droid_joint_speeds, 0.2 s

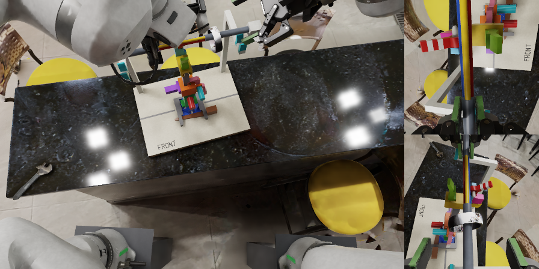R joints -3 -2 8 -116 58 103 -126, 518 -53 398, -8 82 -57, 93 27 24, 83. L joints -25 -21 1 -128 13 117 44, 459 139 378, 23 11 -97, -92 -30 -25, 15. Camera 75 5 917, 32 2 -95, 4 -100 -1

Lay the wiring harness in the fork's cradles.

[0.00, 0.01, -0.01, 0.01, 0.00, -0.03, -0.01, 0.04, 0.00, 0.00, 0.00, 0.00, 0.00, 0.00, 0.00, 1.00]
